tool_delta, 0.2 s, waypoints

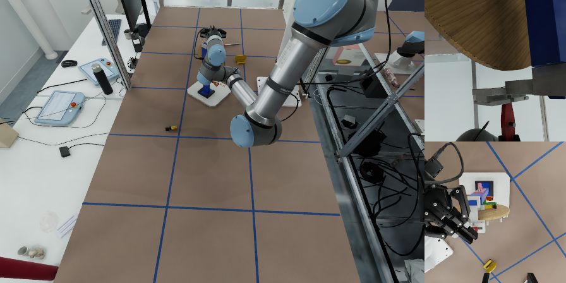R -57 448 1166, 12 98 17, -78 -1 63, 45. L 1 595 1127, -7 13 99, -100 -6 -7, 13. Camera 1006, 0 82 57, 100 0 0

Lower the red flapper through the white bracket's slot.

R500500500500500500499 L512497498500500500487
